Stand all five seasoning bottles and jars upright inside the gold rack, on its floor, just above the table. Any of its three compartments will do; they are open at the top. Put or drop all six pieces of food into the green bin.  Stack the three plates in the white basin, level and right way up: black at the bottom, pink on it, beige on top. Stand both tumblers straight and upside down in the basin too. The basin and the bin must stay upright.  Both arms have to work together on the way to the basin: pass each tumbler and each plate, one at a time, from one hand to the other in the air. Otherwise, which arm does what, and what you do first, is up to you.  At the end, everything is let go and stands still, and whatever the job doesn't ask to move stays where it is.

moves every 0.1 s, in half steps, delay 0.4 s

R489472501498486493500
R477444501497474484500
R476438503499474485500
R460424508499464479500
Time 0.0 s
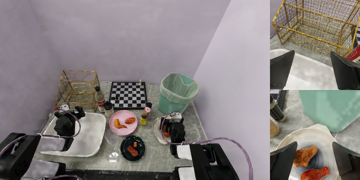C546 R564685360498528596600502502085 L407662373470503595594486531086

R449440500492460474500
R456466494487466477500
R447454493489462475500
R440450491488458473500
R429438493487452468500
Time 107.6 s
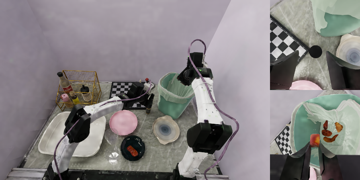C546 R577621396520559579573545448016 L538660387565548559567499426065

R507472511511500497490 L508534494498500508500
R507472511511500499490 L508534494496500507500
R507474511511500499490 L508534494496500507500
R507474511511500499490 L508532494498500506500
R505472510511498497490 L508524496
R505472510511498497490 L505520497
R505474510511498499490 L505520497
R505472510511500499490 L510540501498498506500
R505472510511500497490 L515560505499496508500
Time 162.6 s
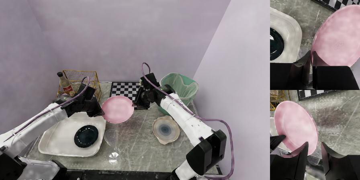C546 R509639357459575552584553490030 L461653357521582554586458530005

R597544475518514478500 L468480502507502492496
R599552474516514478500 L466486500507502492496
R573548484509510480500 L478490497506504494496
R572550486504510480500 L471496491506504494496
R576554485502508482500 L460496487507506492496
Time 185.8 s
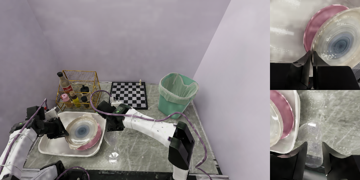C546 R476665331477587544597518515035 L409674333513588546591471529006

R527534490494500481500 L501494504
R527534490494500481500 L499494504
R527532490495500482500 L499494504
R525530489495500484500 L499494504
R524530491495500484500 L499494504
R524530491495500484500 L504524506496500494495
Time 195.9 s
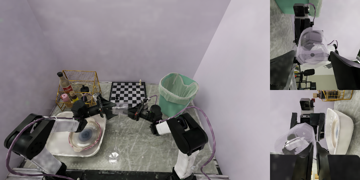C546 R488652357411494545493600499005 L483644360593498537497400502084

L503502522502490501460
L502500520502490501460
L500502519502490501460
L500502519502490501460
L500502519502490501460
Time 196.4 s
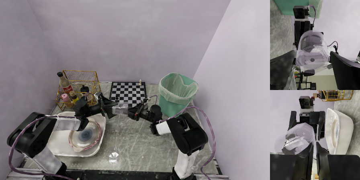C546 R488652357411494545493600499005 L485644362593499537497400503074

L498502518502490501460
L498502518502490501490
L498502518502490501490
L498502518502490501490
L498502518502490501490
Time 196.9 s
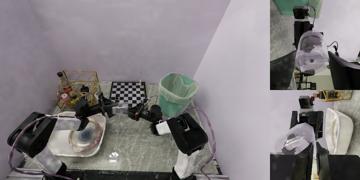C546 R489652357411494545493600499005 L485644362593499537497400502072

L498502518502490501490
L498502518502490501490
L499502516502490501490
L497502516502490501490
L496502513500492500490
L496502513500494500490
L496502511500494500490
L496502511500494500490
L497502510500494500490
L495502509500494500490
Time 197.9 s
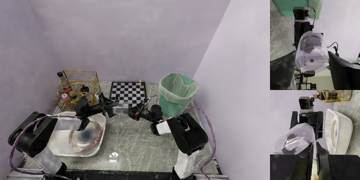C546 R489652358411494546493600499005 L486644363592499538497400502072

L495502509500494500490
L495502509500494500490
L497502510
L497502510
L497502510
L495502509
L498502508
L498500508
L498502508
L496502507
L498502508
R499500497500498500526 L498502506
R499500497500498500526 L498500506
R499500497500498500523 L496500505
R504500506 L501494492
R506500506 L499492491
R504500506 L499490491
R504500506 L499490491
R534498505 L480490483501506496490
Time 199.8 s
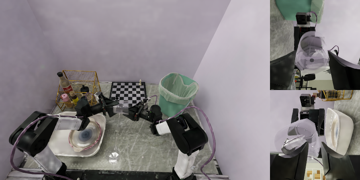C546 R488652357411494544493600499030 L485645365591500542499400503072

R565498502 L459490476503508497490
R563498500 L459490476503508497490
R573504495499502489500 L440492472506506508490
R572504486500500481500 L431486460509506518490
R557508466505502466500 L417486452512506529490
R543518453506504456500 L407492449512504535490
R522530459502504461500 L437504450506508527490
R509536459502504456500 L440524447499508529490
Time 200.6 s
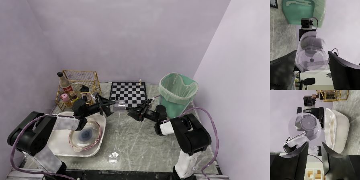C546 R497652356410496544495600499030 L477648368587504549502400504072

R504540463499506451500 L438530446494508530490
R504540474497508457500 L447520449494508523490
R504528468502510454500 L441504449498506527490
R504524470505512451500 L440496451499508527490
R505524478504512457500 L453492457501508521490
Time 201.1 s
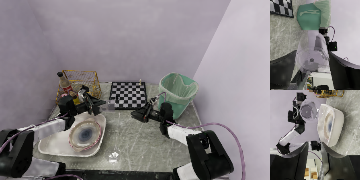C546 R500650347410509542514599507030 L460648367580519557524403499072

R506518475507510454500 L442490460499506523490
R508522475506512449500 L440494457496504526490
R508522482504512457500 L453490464496504520490
R508516475505512453505 L447486464496502524490
R511518474504514449505 L445488461493502527490
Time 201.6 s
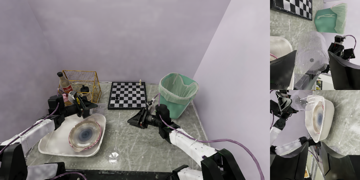C546 R497652338413527542534593512030 L447651364571535562543410502072

R503518465505514441505 L430486464489500532490
R503514459505514439500 L420484467488498536490
R510518463505516434500 L425490467486500537490
R518522466503518432500 L428500468479500537490
R517526468502518431500 L430508471475500536490
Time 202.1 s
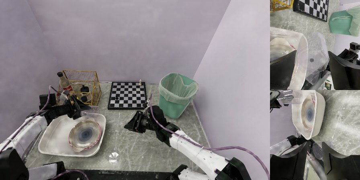C546 R492654328421546542555582514034 L432652362556553564562422509072

R519534468500518429500 L429506472475500536490
R521536469498518430500 L430502475477500537490
R521532469498518430500 L432500478477500537490
R523530470500518430500 L433502480479500537490
R523528470501516433500 L434504483479500537490
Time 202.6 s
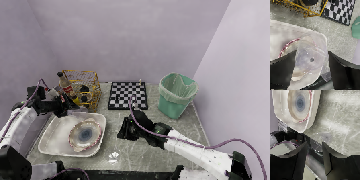C546 R485655316438566542577560519035 L414653361533573560583447519072

R534524486501516446500 L455504483484500524490
R542528495502514450500 L462506488487500521490
R543530504503514453500 L468506489490502518490
R535528503504510455500 L470506494491502516490
R530524504506508462500 L480502498494502511490
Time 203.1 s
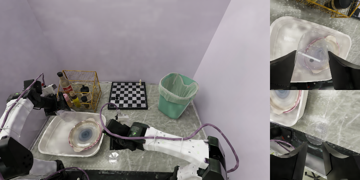C546 R479660305462584539592533519035 L399655359508587549594477525072

R535520509507508471500 L490504499498500508490
R537514516507510477500 L501506498499500504490
R533512521508510482500 L508510501499500502490
R531518521508510484500 L510514501500502500490
R531522521508508484500 L514518502500502500490
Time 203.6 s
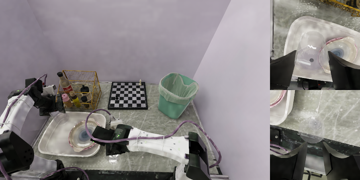C546 R480666302478590537597517518035 L391658358494591541597495525072

R531526521508508484500 L514522502500502500490
R531526521508508484500 L516522503
R534524519508508484500 L518516504502502492490
R534520519508508484500 L519512506503502490490
R534518519508508484500 L522510505504502489490
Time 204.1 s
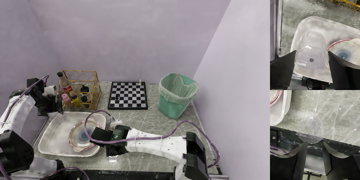C546 R480667302478590537597516517035 L388660357486591539597504526072

R534518519508508484500 L523510506504502487490
R534516519508508484500 L524510504504502487490
R534516519508508484500 L526508504504502487490
R534516519508508484500 L526510504504502487490
R534516519508508484500 L526510504504502487490
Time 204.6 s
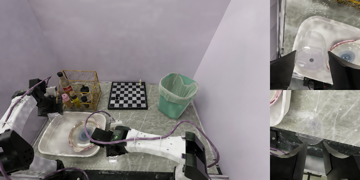C546 R480668302479590537597516517035 L387661357484591538596507525072

R534516519508508484500 L524510504504502487490
R534516519508508484500 L524510504504500487490
R534516519508508484500 L524510504504500487490
R532516517507508485500 L524510504504502487490
R528512511504506487500 L527510502505502485490
R521508507503504490500 L527510502505502485490
R513502504502502494500 L527510502505502485490
R513502504 L526508504505502485490
R511502504 L526508504505502485490
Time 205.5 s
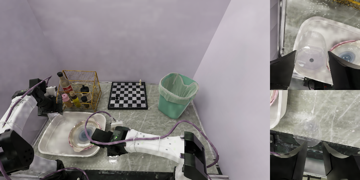C546 R482670304483590540598512515035 L387661357483591538596507525072

R511502504 L524506504504500487490
R510500501 L524504504504500487490
R510500501 L524504504504502487490
R510500501 L524504504504502487490
R511500504 L524504504504502487490
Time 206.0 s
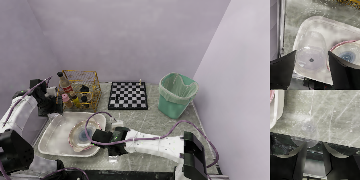C546 R483670304484590541598511515035 L387661357483591538596507525072

R511500504 L524504504504500487490
R510500501 L524504504504502487490
R508500501 L522502503504500487490
R508500501 L520502504504500489490
R508500501 L518502504504500489490
R508500501 L518500504504500489490
R508500502 L518500504504500489490
R508500502 L518500504503500490490
R506500502 L518500504503500490490
